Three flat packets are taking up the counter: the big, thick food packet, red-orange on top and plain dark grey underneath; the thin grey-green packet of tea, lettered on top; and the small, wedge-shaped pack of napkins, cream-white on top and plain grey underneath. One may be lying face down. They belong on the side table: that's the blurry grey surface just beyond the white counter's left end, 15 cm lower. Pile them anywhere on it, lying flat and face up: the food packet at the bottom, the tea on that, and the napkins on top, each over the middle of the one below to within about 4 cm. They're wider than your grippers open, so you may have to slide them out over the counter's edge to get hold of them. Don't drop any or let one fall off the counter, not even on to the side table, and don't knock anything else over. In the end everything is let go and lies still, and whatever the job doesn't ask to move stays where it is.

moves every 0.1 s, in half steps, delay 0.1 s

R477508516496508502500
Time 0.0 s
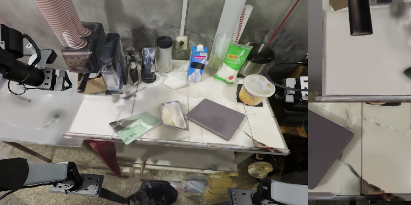C554 R608607328506588546600497493098 L407606348504588547600500491098

R453518533494514505500
R445522540493520507500
R447522544493530507500
R449518548495534507500
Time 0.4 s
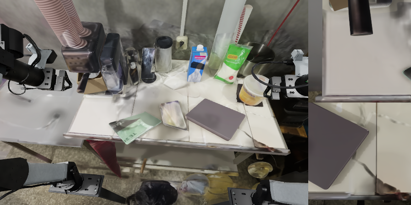C554 R600611332503591541600500491098 L407606348504588547600500491098

R451512549498534506500
R452506552501536506500
R446500555504536505500
R449498552504534505500
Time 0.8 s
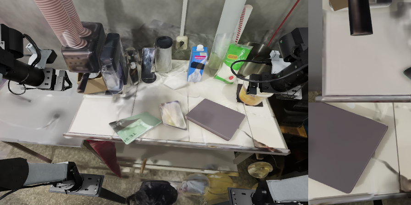C554 R590617338505594533598502479098 L407606348504588547600500491098

R446502552502534504500
R447502551502534504500
R448502546502532504500
R467496533503526502500
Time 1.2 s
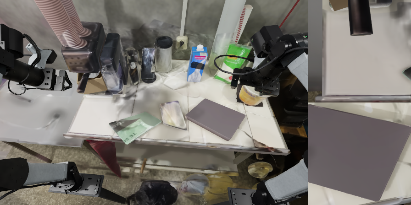C554 R581620345507595530595503469098 L407606348504588547600500491098

R475492529503522502500
R476490527506520502500
R472494529506516502500
R474496523504514501500
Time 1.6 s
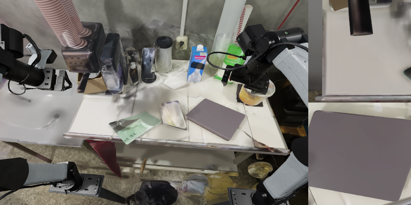C554 R575622350508596527591504458098 L407606348504588547600500491098

R479494522503512500500
R483490520504510501500
R483490520504510501500
R483490517504508501500
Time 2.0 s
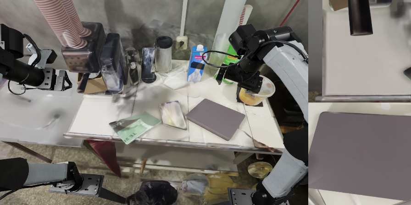C554 R572623352508597525589504454098 L407606348504588547600500491098

R483492517506508499500
R485492514506506499500
R490490510506506499500
R495488511506504499500
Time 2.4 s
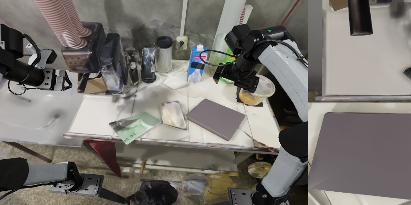C554 R570624354508597524587505451098 L407606348504588547600500491098

R496486509507502497500
R496488509505502496500
R497488508505502496500
R497488508506502499500
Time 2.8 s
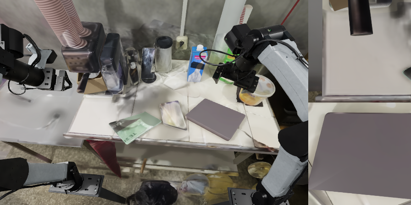C554 R570624354508597524587505451098 L407606348504588547600500491098

R498490506
R499494504
R499496504
hold
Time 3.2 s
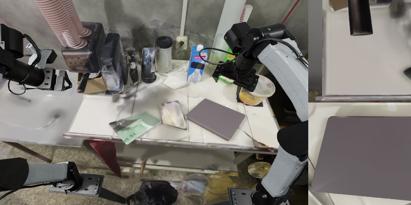C554 R569623354509596526586505450098 L407606348504588547600500491098

hold
hold
hold
R507526515501500498500 L500500500500500500477
R515550528502502497500 L500500500500500500477
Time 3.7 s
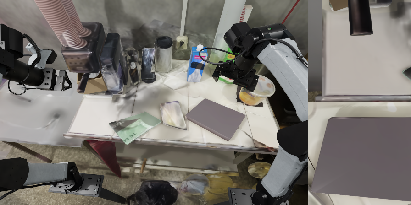C554 R569622355509596527586506450098 L407606348504588547600500491092

R525572527497502493500 L500500500500500500489
R533580523496502492500
R539580528497502490500
R543580525495502489500
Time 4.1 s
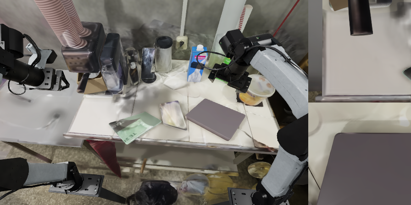C554 R569632362510595531586507449098 L407606348504588547600500491076

R543582525495500489500
R542588527494500488500
R544588524492500490500
R543590523492502490500
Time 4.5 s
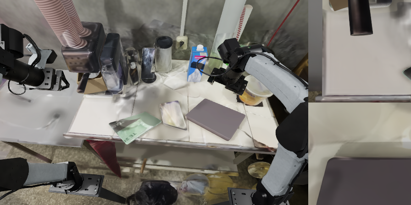C554 R573643369513594533585506448098 L407606348504588547600500491076

R543592523492502490500
R541588519492500490500
R538594512492500490500
R537598506492500490500
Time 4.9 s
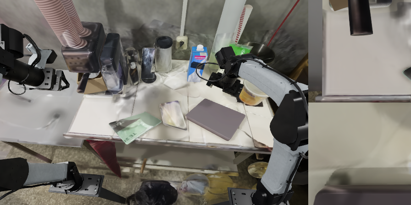C554 R577655375517593533585504447098 L407606348504588547600500491076

R533582499491500491500
R529580491490500493500
R525576488493500495500
R525574486492500497500
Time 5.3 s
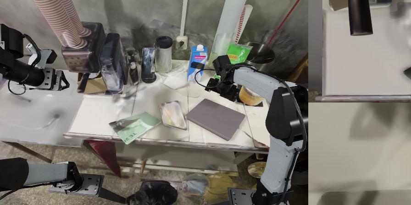C554 R578666377519592533585502447098 L407606348504588547600500491076

R523572482491500496500
R522566483491500496500
R522562483492500497500
R522546483492500497500
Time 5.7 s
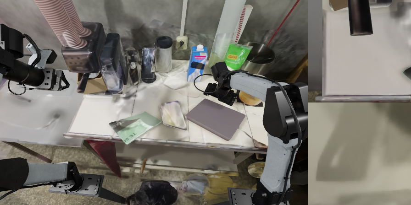C554 R578675377519592533585501447098 L407606348504588547600500491076

R521532481492500497500
R514522473492498497500
R506520463494498498500
R497516459494494498500 L523512484505500493500
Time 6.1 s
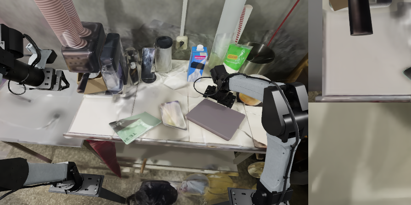C554 R579679376520593532585500447098 L407606348504588547600500491076

R491508454496490499500 L545526471511498488500
R478506451494484501500 L564530454514498483500
R478508455492484501500 L550514460513496485500
R473510452492478501500 L549514461511494481500
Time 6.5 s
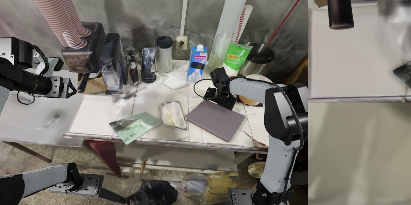C554 R579679374521592534586500448098 L414611343508586551599496490076

R466512447492474501500 L556524466511494478500
R459512437489468502500 L565532456510494475500
R466516444489472502500 L549520466508494481500
R467518443487470501500 L544520465507492480500
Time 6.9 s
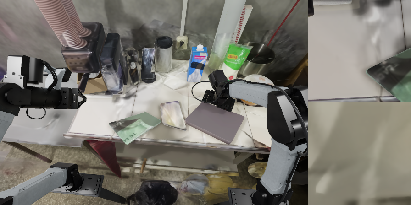C554 R575678370519591537589500454098 L424616337517581556598487488076

R465520439487468501500 L550526467508492479500
R459522430487464501500 L560534457508492474500
R464524436486468502500 L540522467505490479500
R467528433484466501500 L536522469503486478500
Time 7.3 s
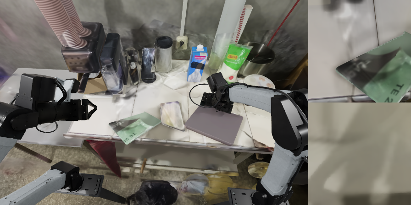C554 R572677367517590540592500461098 L433620331526576559597479485076

R466530427483464503500 L545524471504488476500
R462530419482460502500 L555534463504490473500
R467532428482466502500 L531520477502486480500
R472534429482468502500 L528520481502482480500
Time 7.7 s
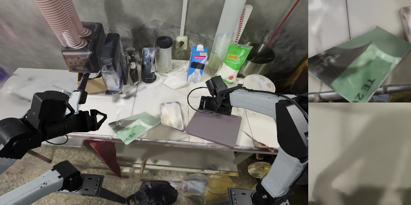C554 R568676363513590542596499472098 L443625324536570561593467483076

R473536427482468502500 L541522480504484476500
R470536420480466501500 L551530472504486473500
R472538422480466501500 L550530474502482472500
R475538424480468501500 L551528477502478470500
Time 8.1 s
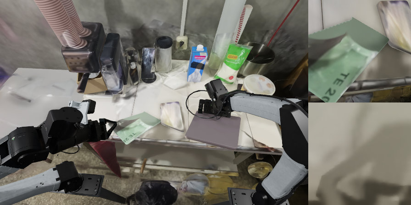C554 R566675359509590543598499480098 L453630318545565561588457481076

R480540425480468501500 L552528478502478470500
R482540431480472501500 L531520490502478477500
R487540439480476501500 L535524493501480478500
R490540444481480499500 L546524491502482477500
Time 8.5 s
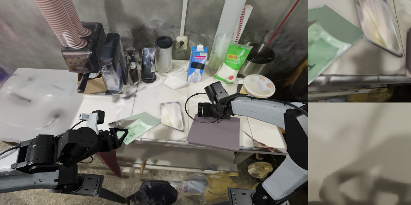C554 R564675356506590544599499487098 L463635313552558563581444484076

R492540445481482499500 L559534483500486476500
R492540445480482501500 L540530489500486483500
R492538453480482501500 L539528490500486483500
R493534458480484501500 L550524488501486478500
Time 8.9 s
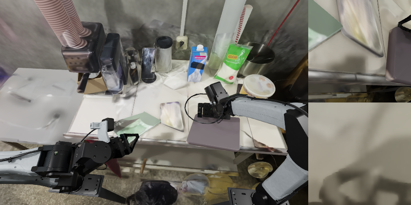C554 R563675355506590544599499488098 L473639309557551565574434487076

R493532465480484501500 L561534482501488478500
R491530467483484500500 L537530489500488486500
R492518473483486500500 L536528491500488486500
R493506478484486501500 L550522488502488480500
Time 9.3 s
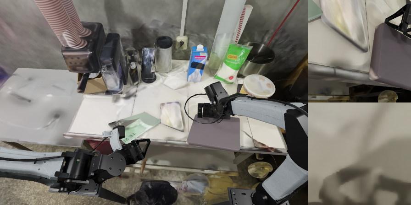C554 R563675355506590543599499490098 L483644306560545566567427490076

R493496485486488502500 L560530484502490480500
R494470491490488503500 L559540485500490483500
R495446494493490503500 L561538487501488481500
R495424497498492503500 L564536486501488481500
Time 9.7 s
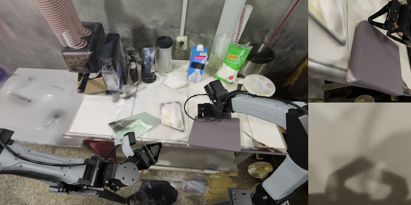C554 R563673352505593536600497493098 L495649303563537568556418492076

R495434504504494505500 L541520490502490487500
R492426497509494509500 L550508491500492483500
R495422482507494507500 L568500487500492473500
R495412472507494507500 L583512483500492473500
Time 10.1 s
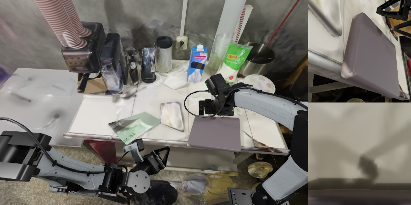C554 R563667352506594534600496494098 L501655302563533570551414494076

R490422483510494507500 L559514485500494483500
R490426476510494507500 L559514485500494483500
R492432463508494506500 L570512483500494476500
R496424453508496506500 L583520480500494473500
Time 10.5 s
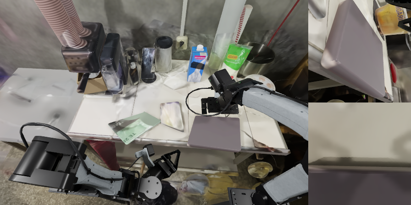C554 R563656347505594535600496496098 L514658299566524572538408496076

R495434465509496504500 L559520485500496483500
R498434462509498504500 L551528490498492482500
R501432454508498503500 L556532493495488472500
R502426448509500504500 L559544493495486472500
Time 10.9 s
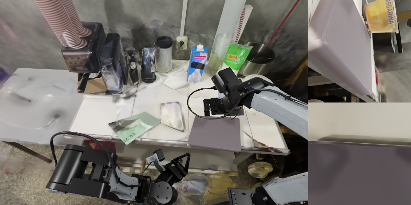C554 R562648340504594535600496499098 L524663297566516573526403497076

R501418450514500505500 L546556498493482475500
R501418447514500505500 L537554504492480473500
R502424448512500504500 L530550506491478471500
R504424449512502504500 L517534504494484481500
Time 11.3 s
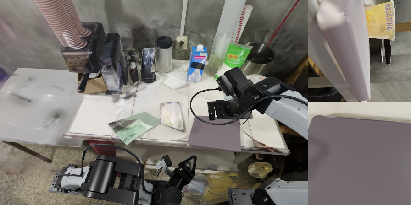C554 R562637330503593538600496501098 L532672297562509578512401502076

R505426447509502504500 L506514502495490489500
R506432450509502504500 L504498498497496493500
R503448468509502504500 L507496497499498494500
R505458472509502504500 L508496496
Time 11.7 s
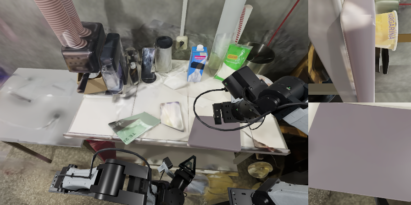C554 R562627322503592540600496502098 L532676298558508581507400505076

R507464473508502503500 L508498496
R506462470508502503500 L506500495
R506462475507502505500 L502504497
R508468479507502505500 L501504498
